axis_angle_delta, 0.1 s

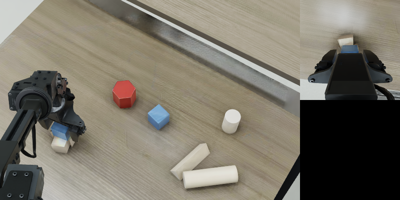R 247 162 53, 0 0 -100, 20 -98 0, 55. Camera 31 -188 844, 39 28 -88, 58 -81 0

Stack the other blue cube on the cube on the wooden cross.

position: 0.5 -0.7 2.4; rotation: -0.21 0.31 -0.93 0.9; gripper: 5.6
